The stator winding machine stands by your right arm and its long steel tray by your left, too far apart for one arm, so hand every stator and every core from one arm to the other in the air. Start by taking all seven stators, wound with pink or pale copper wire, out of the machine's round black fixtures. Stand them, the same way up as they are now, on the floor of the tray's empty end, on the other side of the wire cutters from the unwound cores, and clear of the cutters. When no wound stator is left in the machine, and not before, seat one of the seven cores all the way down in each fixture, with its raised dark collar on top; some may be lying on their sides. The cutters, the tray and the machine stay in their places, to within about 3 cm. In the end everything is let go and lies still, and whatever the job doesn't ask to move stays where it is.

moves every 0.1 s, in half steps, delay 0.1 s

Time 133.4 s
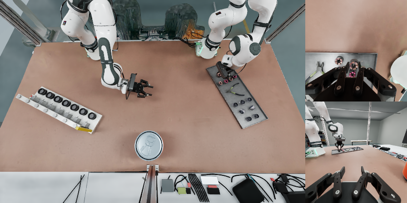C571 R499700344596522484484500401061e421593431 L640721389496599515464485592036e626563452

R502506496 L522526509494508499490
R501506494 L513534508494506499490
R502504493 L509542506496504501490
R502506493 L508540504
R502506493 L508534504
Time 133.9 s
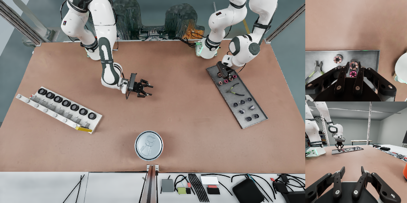C571 R499700345596522485484499401061e421593431 L642724390497599513467487594036e628563449

R502506493 L507528502
R504506495 L509520498
R504504495 L509518498
R505500494 L509516496
R505498494e510508510 L509516496
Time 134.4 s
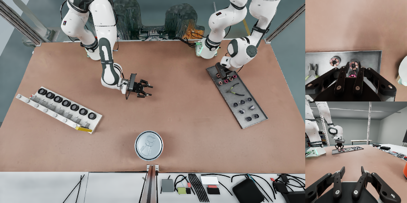C571 R498701345596523485484500401061e422594431 L642729391497599514469486594036e631564441

R504498495e510506510 L509516496
L509512496
L508508494
L508506494
L508506494
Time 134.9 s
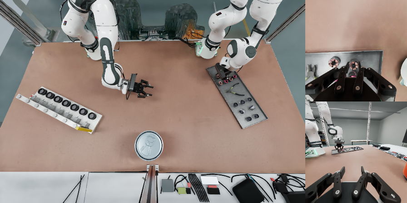C571 R499701344596523484484500401061e423595432 L642731391497599514470486594036e632565439

L508506494
L509506496
L506506498
L504506499
L503506500
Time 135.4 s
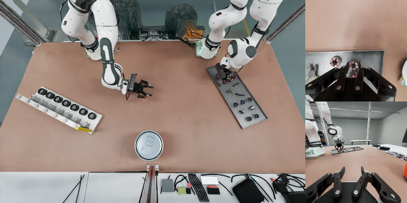C571 R499701344596522484484500401061e423595432 L643731390497599512469487594036e632565439

L503506500
L503504500500498500514
L503502500500500500514
L503500500500500500514
L501498502500500500509
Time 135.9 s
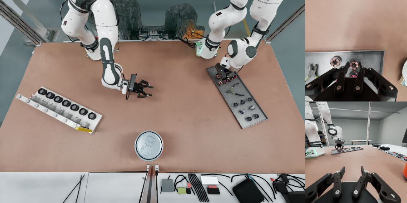C571 R499701344596522484484500401061e423595432 L643731390497599513469487594045e632565439

L503482500
L502468499
L503450500
L501432502
L503430498497498500500
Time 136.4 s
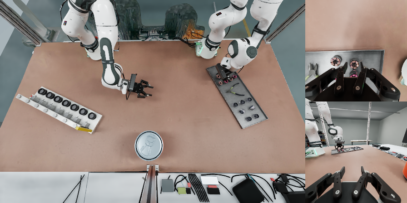C571 R499701344596522484484500401061e423595432 L643730390497599514468486594050e632565440

L505434494494494499500
L522450473494484499500
L539464455494472499500
L567474424495454496500
L592482400496442495500
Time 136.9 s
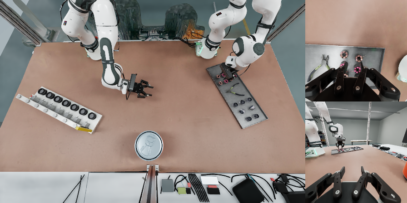C571 R499701344596522484484500401061e423595432 L648723386499599511462489592050e629563448

L609490382496434495500
L619498372498430497500
L621504368499428498500
L621504365499428498500
L618502368499430498500
